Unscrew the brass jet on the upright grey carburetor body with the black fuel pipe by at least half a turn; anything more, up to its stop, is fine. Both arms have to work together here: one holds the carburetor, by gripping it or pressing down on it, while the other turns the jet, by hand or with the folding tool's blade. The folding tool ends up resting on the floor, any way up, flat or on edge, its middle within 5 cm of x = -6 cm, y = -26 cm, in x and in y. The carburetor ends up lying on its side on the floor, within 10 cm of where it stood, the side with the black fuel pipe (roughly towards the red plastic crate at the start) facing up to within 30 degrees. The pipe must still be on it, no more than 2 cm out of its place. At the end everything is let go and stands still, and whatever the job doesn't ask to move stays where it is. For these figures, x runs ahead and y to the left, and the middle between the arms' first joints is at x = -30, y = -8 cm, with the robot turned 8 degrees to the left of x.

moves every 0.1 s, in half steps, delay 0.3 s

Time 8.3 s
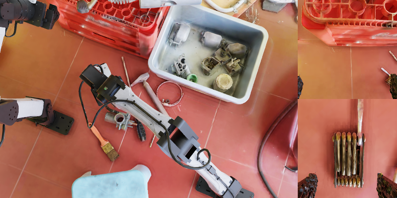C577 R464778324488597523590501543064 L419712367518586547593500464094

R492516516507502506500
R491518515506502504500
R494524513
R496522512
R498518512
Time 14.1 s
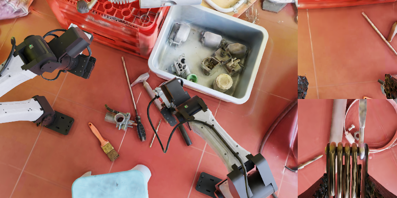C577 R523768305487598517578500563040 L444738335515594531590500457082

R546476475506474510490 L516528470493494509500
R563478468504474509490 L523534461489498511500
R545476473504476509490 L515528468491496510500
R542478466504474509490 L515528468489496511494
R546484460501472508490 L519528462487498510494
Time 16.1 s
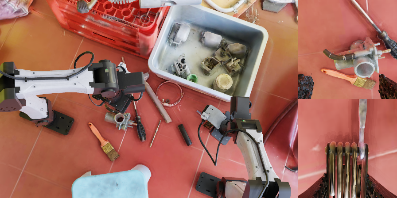C577 R561783292481597512561502579040 L468756304497600496586501450071

R479500506506494510490 L497498471487500512500
R481500506506494510490 L496500469487502512500
R480500504506494510490 L494500470486502514500
R479500502504494509490 L494498474488500513500
R480498499502494510490 L489496479490500513500
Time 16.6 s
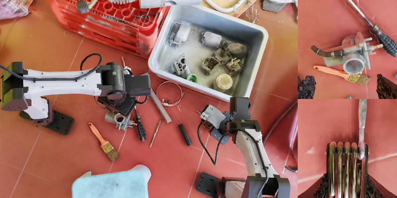C577 R561785293481597513561501579040 L471757300495599491586499449067

R481498497502494510490 L484494481492500512500
R481498497501494508490 L481492484494500511500
R481498497501494508490 L481492484494500511500
R483498496501494508490 L481492486494500511500
R488498496500496506490 L482494488494500511500
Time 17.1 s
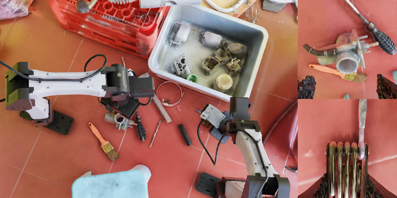C577 R561785294480597515561500579040 L473757299494599488586499448067

R490498497 L484498492495500509500
R495498498 L487500494498500505500
L493500499
hold
hold
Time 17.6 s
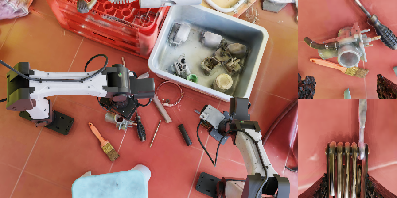C577 R559785293476596515560502580040 L471756297490598485586501448067

hold
hold
R498498501500498500523
R500498500500498500523
R500498500500500500520
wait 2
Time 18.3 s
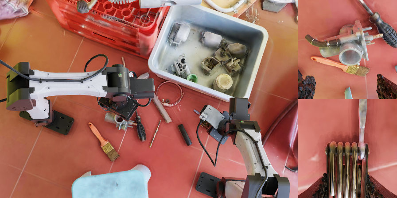C577 R559785293476596515559502581050 L471756297489598485586501448067

hold
R503486501 L499510498496500502500
R503474501 L500518496493500505500
R500450500503500501500 L500534489488500507500
R499432498504500505500 L500548485485500510500
R497424497506500510500 L501556482482500509500
R494432491505500517500 L507552484483500507500
R495448487500500517500 L509540490486500502500
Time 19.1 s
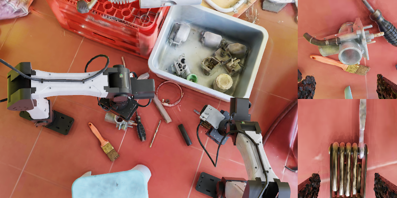C577 R558782294475595517559501581061 L470758295487598482586502448067

R495456487500500517500 L509536494491500499494
R492460490503498518500 L507532495493502499494
R493460494505500517500 L505532496
R495464498504500516500 L505530496
R496468500505500511500 L505526496
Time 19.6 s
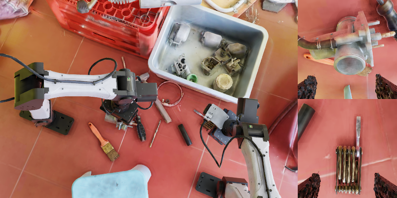C577 R557771293468592521558502581061 L469765292482595476586503449063

R496470502505500511500 L505526496
R498468501505500511500 L505526496
R499466503505500511500 L502528495
R499470503504500509500 L505524496
R499476503503500507500 L505518496
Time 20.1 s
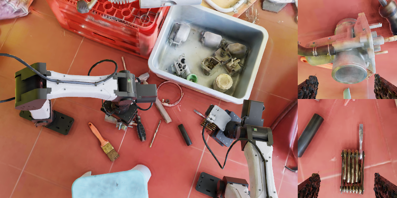C577 R556768292461589523557504582061 L469768292482595475586503449062

R501482502 L506514498
R501484502 L504514498
R503484503 L503514497
R503484503 L501512497
R503486503 L501510497
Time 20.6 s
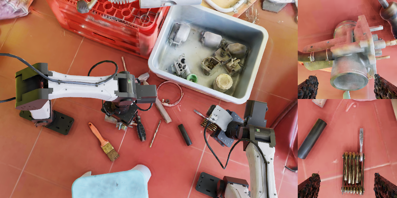C577 R555765292458587524557504582061 L469770292483595475586502449062

R501492502 L502506499
hold
hold
hold
hold
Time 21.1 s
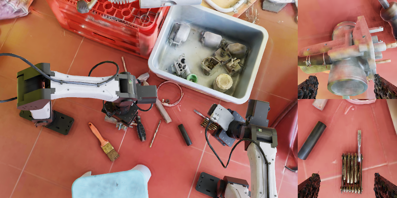C577 R556764293457586525557505582061 L469771291482595474586502449062

hold
L500500504
L500498506
L502498506500498500460
L502498504500498500460
L499500507503498501460
L499500507503498501467
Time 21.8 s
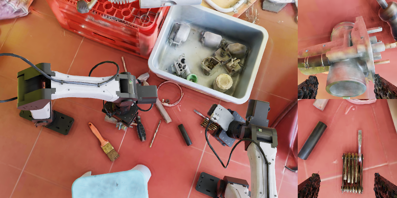C577 R556763292456586525557505582061 L470771291483595473585501448053

L499500507503498501467
L499500507503498501467
R490494502495506504500 L497492508
R479490502491510510500 L497484508504498500490
R461482501480520519500 L495472509506498498490
R445478498472526527500 L492458507507498495490
R436476496463532532494 L490444506510498494490
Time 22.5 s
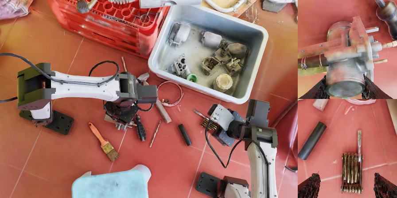C577 R556763293456586526558505581061 L470771291483595472585500448035

R433476495460536534494 L488432507511498491490
R435476494456538535494 L488420507515496483490
R433476495456538535500 L490414506516496476490
R434476497454538536500 L490418508521494472490
R434476497454538536500 L486430508523494471490
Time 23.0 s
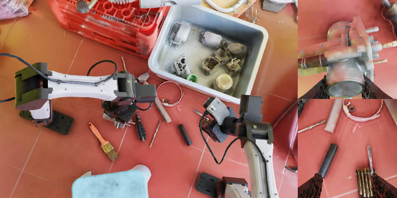C577 R547758294447582522566523571055 L468769292483595475585502448035

R433474499456538535495 L483446507524494473490
R434472501458538534495 L481458506524494475490
R432470508460538535495 L489464509525494471490
R433466516465538536500 L496464512525494466490
R433462521469538534500 L504466516525492462490
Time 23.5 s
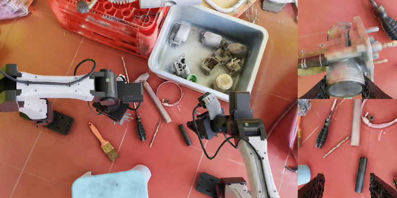C577 R535754292435575514571552547050 L466760294497599485587495450035

R433460521469538534500 L510466515527492459490
R432460519469538536494 L515466516527492459490
R432460519469540536494 L518464517527492459490
R433468516469538534494 L518464518528492456490
R433474516467538535500 L521462520527492455490
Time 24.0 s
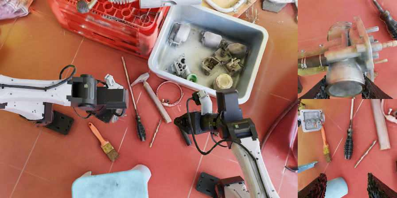C577 R524749292425565512566573517046 L461758295507600497587492451035

R434478518466538533500 L521460520528492452490
R435478520466540533500 L524458521528490452490
R436478524468540532495 L525458520525490455490
R439482529469542530495 L529458518521490457490
R441488535467542526495 L533460517515490464490
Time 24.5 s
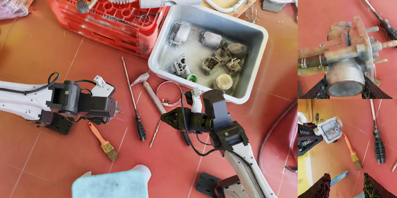C577 R511744291417554515552584487039 L458757297520597510586487450035

R440494539465542525500 L536460514512492467490
R441510541461542522500 L537462511509494468490
R445522540461540520500 L536462509508496471490
R462518535474534515500 L533462508506496472490
R468516532477530513495 L533462508506496472490
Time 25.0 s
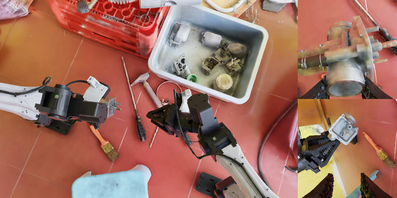C577 R499741292413545518535584458032 L457757299527595518586485451035

R472514531484526513495 L531466507505496474490
R470518527483524511500 L525474503503498481490
R471518525487520510500 L518484501502498488490
R478512520490518508500 L511490500501500493490
R478510520493516509500 L506492500
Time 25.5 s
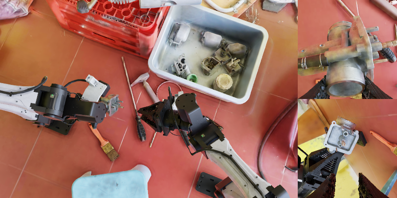C577 R492745295413544521522574437028 L460754300535591521585479451035

R478508520495516509500 L504494498
R478510520495516509500 L502496499
R478510520494516507500
R483506518499514507500
R487502516502512506500
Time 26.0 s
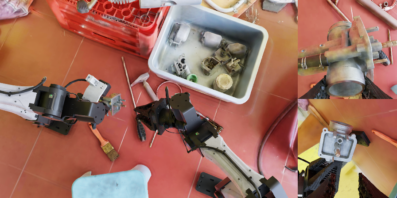C577 R488747296413543522516568428028 L461753300538590522584476452035

R490498517506510504500
R491500515506508504500
R491500515508508503500
R491500515508508503500
R492500512508506503500
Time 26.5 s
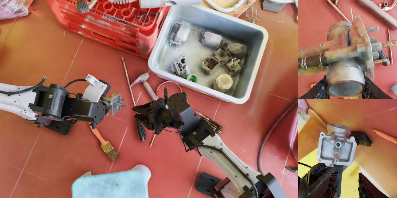C577 R487748296413543523513564425028 L462753300539590522584476452035

R497500508506504504500
R500500504
hold
hold
hold
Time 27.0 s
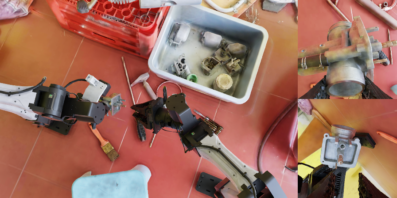C577 R486748297413542526510566426028 L462753300539590522584476452035

hold
hold
hold
hold
hold
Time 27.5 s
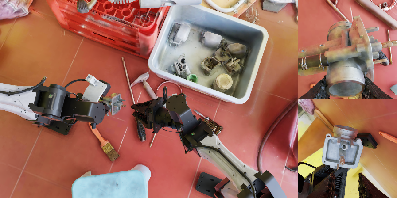C577 R486748298413541527509567427028 L462753300539589522584476452035

R493502505500500500500
R485504510503498503500
R477504513506496504495
R474496515509496505495
R474486515509496507500
R474478515510496509500
R476474516510498509500
R476472516510498509500
R474472517509498507500
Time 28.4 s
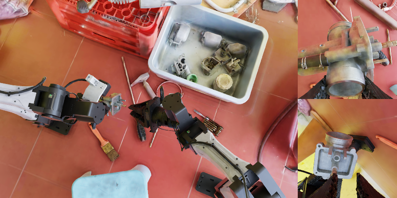C577 R483752299413542525510567426023 L462753300539589522584475452035

R476472516509498507500
R478468515509500507500
R480462515510500509500
R483462516509500507500
R484460515510500509500
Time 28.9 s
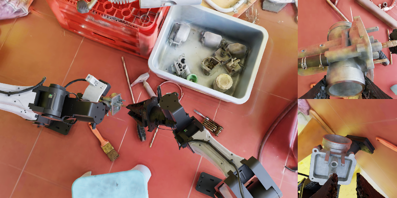C577 R481754299412541525511567427023 L462753300539590522584476452035

R484462515510500509500
R484462515510498509500
R484462515509498507500
R486462512509498507500
R489464509507498508500 L503502497
R490468506507498508500 L504504494
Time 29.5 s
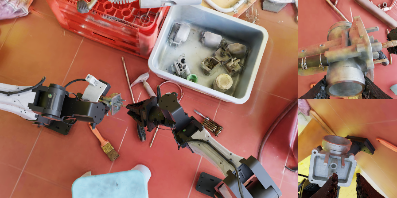C577 R481754300412541525511567427023 L461752300539589522584475452035

R490468506507498508500 L504506494
R490468506507498508500 L504506494
R491470506507498508500 L504506494
R491470504508498510500 L504506494
R491472504508498510500 L504506494
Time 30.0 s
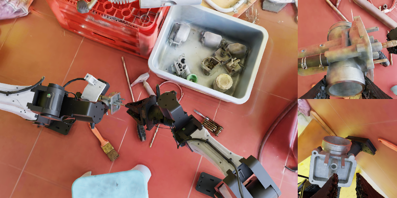C577 R480754301413542525511567427022 L461752301539589523584476452035

R491472504508498510500 L504506494
R491472504510498509500 L504506494
R491472504510498509500 L504506494
R491472504510498509500 L504506494
R491474504509498507500 L505506496
R491474504509498507500 L504506494
R491474504509498507500 L504506494
R491474504509498507500 L505506496
R491474504509498507500 L504506494
R491474504509498507500 L504506494
R491474504509498507500 L504504494
R502484499504498505500 L505506496
R509494496501500502500 L504506494
R513496495 L504506494
R519494492500500500500 L504506494
R524490490499500498500 L504506494
R523490488 L504504494
R519484488503498501500 L502504495
R513478490506496504500 L498506496
R509476494507496508505 L497506497
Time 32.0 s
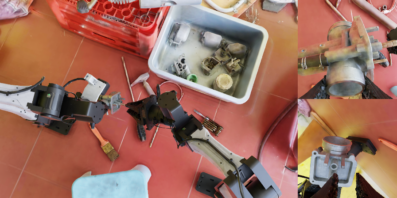C577 R481753301413542526510566426022 L462751301540589523584475452035

R504472494510494509505 L494508496
R503474492510494509500 L494508496
R504474494509496507500 L493508494498502505490
R504474494509496507500 L493508494498502505490
R504474494509496507500 L493508494498502505490
